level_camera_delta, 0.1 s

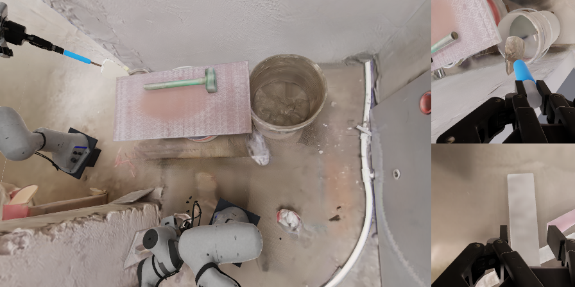R -367 1125 -277, 12 98 -19, -47 -11 -88, 51. L -795 684 529, 64 76 -12, -68 63 37, 20. Camera 1149, -20 97 17, 98 20 0

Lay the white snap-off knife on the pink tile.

R496511503501497501499 L519547498502499498480
